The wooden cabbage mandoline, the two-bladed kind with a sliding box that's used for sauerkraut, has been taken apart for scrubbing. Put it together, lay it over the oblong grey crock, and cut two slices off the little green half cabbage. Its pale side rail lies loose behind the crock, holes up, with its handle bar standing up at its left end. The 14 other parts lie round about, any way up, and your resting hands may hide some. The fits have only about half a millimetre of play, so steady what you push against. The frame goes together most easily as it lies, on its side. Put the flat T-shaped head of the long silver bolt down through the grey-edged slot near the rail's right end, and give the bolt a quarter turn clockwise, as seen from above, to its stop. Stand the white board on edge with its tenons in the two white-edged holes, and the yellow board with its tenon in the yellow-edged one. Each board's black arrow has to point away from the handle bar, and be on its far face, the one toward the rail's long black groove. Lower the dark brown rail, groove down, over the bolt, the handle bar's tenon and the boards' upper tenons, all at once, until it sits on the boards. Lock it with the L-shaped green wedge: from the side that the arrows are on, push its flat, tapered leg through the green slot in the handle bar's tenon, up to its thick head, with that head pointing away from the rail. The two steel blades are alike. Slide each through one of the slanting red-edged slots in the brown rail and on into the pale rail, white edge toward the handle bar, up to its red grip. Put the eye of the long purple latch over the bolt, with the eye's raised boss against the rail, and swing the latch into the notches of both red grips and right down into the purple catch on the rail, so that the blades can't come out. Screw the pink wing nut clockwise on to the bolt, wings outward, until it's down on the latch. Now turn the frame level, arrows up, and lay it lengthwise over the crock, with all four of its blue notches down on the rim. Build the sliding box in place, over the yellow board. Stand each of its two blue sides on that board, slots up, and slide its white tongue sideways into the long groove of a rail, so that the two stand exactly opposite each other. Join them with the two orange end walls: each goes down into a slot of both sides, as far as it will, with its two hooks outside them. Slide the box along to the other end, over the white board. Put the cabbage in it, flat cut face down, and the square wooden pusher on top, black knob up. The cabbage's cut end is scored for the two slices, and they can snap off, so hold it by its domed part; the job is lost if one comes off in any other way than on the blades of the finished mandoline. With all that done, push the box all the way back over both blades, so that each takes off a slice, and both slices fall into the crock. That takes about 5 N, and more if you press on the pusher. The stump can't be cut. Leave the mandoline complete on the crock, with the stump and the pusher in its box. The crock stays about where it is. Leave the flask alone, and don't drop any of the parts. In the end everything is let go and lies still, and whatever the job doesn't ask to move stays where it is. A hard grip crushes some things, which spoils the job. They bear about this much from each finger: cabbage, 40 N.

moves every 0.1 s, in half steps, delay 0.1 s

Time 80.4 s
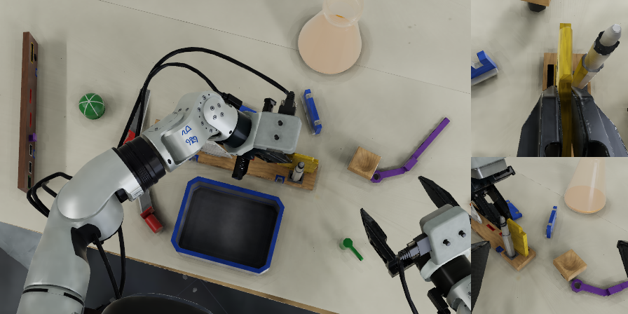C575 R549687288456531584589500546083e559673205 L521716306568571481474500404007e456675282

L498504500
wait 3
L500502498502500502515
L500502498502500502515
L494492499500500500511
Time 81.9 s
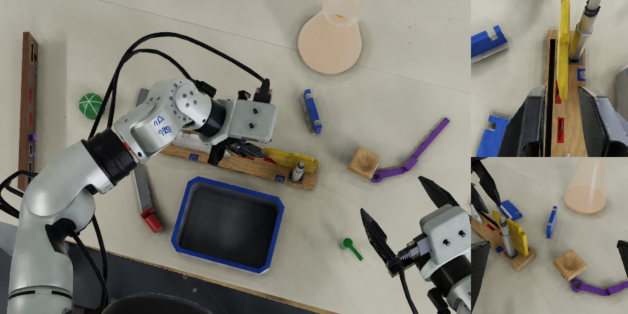C575 R549687288456531584589500546083e559673205 L512708309567572484476501403020e447672283

L462428570503446469500
L442442580498430470505
L434454576496428472505
L419464571495428477500
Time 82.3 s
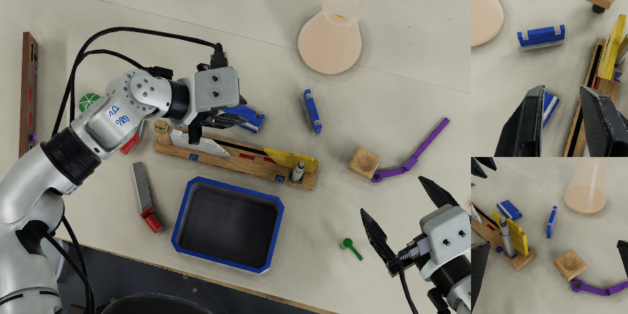C575 R549687288456531584589500546083e559673205 L503700322577563510510503401024e437672281

L408472567493426479500
L394480558490426482500
L384484552490426484500
L373492538487426488500e462528465
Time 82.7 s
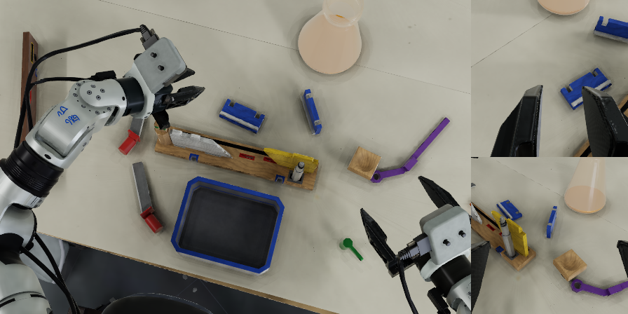C575 R549687288456531584589500546083e559673205 L484701333570558541554494416025e428676276

L367496529488426490500e468528466
L356500517485426495500
L354502505484428499500
L350506489480432504500
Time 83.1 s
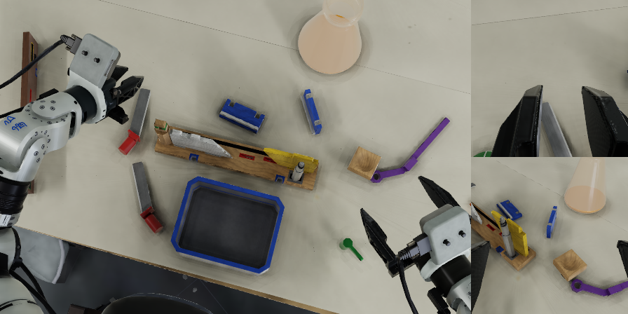C575 R549687288456531584589500546083e559673205 L460705337547564561585485450025e422681270

L350512477479436507500
L351514465476442513500
L352520458471444517500
L382528464469460519500
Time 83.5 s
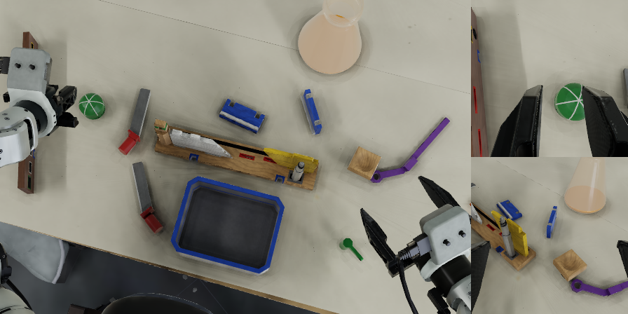C575 R549687288456531584589500546083e559673205 L434710332517576563599488488025e418682265

L409536475468474521500e484462503
L446528489477490517500e487462507
L475524497486498509500
L496514501494502501500
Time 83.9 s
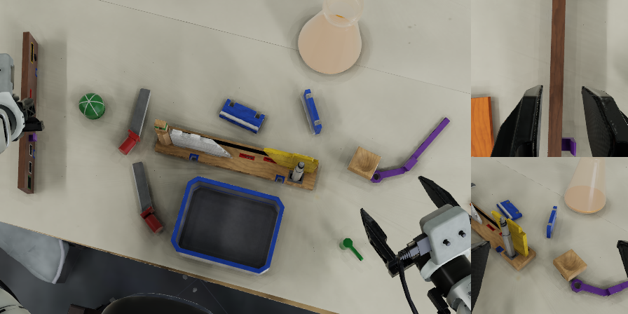C575 R549687288456531584589500546083e559673205 L420715328500586551600498504025e416678265

L490500502
L490494502
L492490502
L492490502
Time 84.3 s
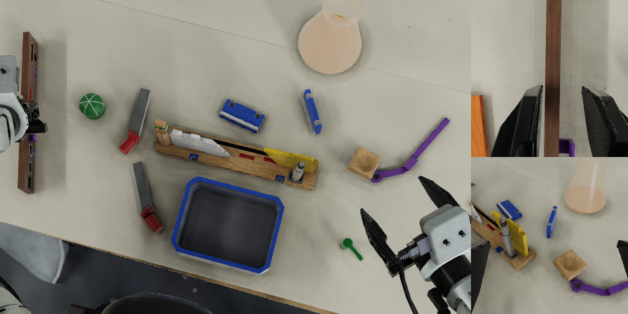C575 R549687288456531584589500546083e559673205 L421717328501588548600498503025e417677266

L493490504
L495492503
L498494502
L500496502
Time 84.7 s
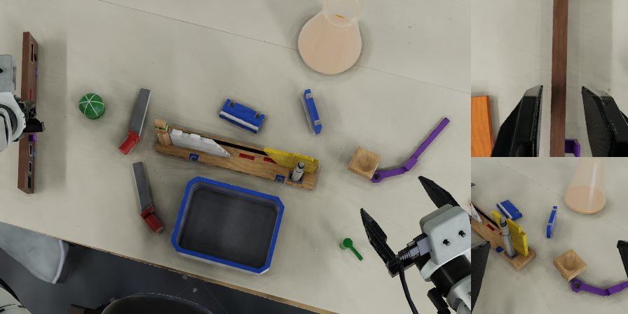C575 R549687288456531584589500546083e559673205 L420716328499587549600499504025e416677266

hold
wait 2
L498512500
L496526501
L496536501
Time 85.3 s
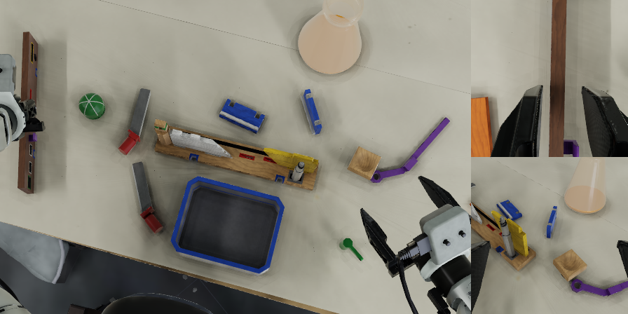C575 R549687288456531584589500546083e559673205 L420717328500587550600498504025e416677266

L498540500
L500530500
L498528498
L500530498
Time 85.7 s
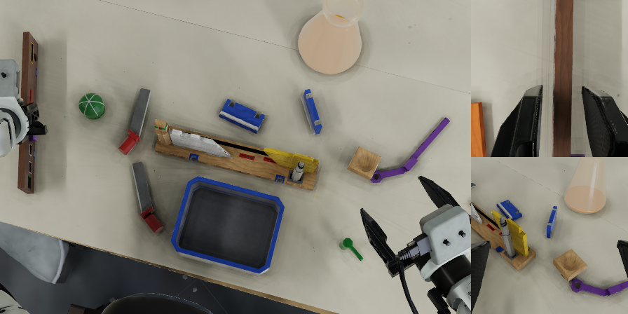C575 R549687288456531584589500546083e559673205 L419721329500586550600498504025e416679265

L500530498
L500526498
L500522498
L500524498
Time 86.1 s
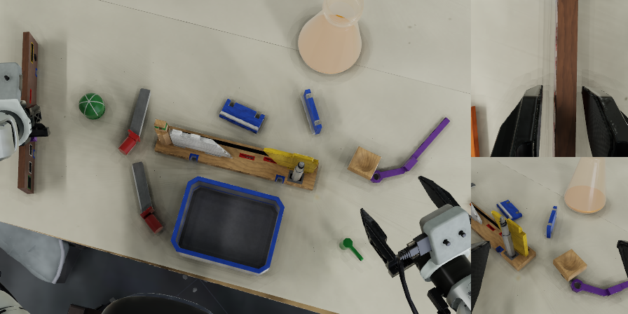C575 R549687288456531584589500546083e559673205 L419724329500586550600498504025e417680265

L500524498
L500524498
L499518496498500500475
L499514496496500501475
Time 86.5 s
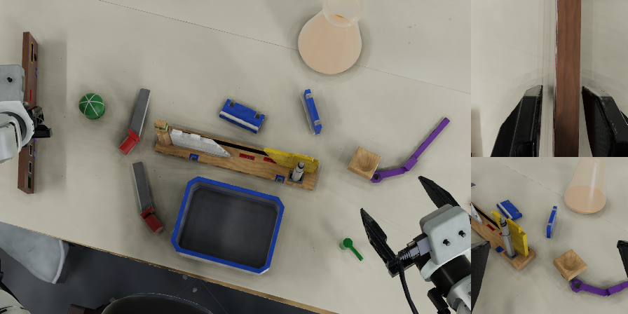C575 R549687288456531584589500546083e559673205 L419727329500586550600498504018e417681265

L499510496496500501488
L499510494496500501491
L501510494498500500491
L501510494498500500491
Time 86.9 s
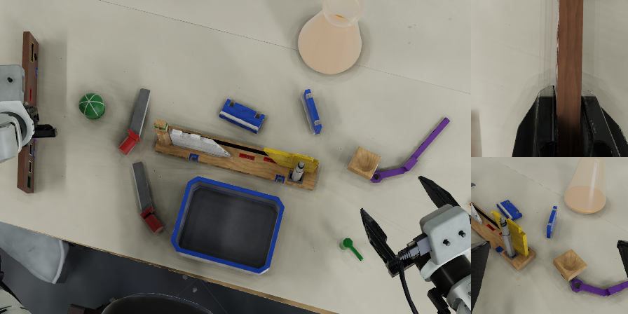C575 R549687288456531584589500546083e559673205 L419727330500586551600498504010e417681265

L501510494
L501508494
L501508494
L501508496
L501508496
L501508494
L501508496
L501508496
L501508496
L501508496
L501508496
L501508496
L501508496
R489486504505492493500 L501496494
R479474507511482483500 L501484494
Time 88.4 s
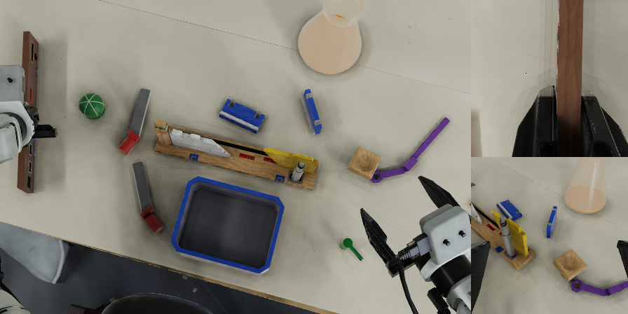C575 R549687288456531584589499547083e559673205 L419727330500586551600498504010e417681265

R460468513518468468500 L512474491497504497491
R448470515522458458500 L525466493500510492491
R440474517525452454477 L560448485506528480491
R442480517525452454477 L589430479510544471491
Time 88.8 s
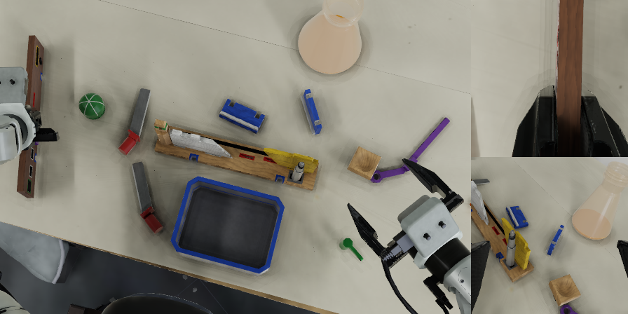C575 R542680290446531578575477562078e561670210 L422725327504588548600496500010e416680264

R445486518523454454488 L609424474511552465491
R447490518522454452500 L615426473510552463491
R446496516522454452500 L620426466508554461491
R446498516522456452500 L625422463510558459491e490472502
